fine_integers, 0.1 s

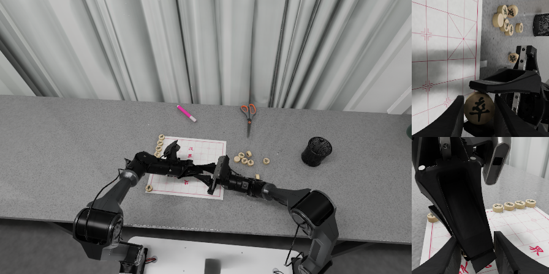R 287 94 83, 25 96 -12, 97 -25 -1, 29. L 286 104 84, 18 -78 -59, -3 -61 79, 25. Camera -116 43 905, 56 3 -82, 6 -100 0
28683,9443,8344,-14967,-11496,-13172,2933,28598,10369,8406,22145,671,2153,2502

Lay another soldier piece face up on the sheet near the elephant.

28674,9440,8422,-14955,-11484,-13175,3588,28519,10368,8480,22134,669,2133,1776
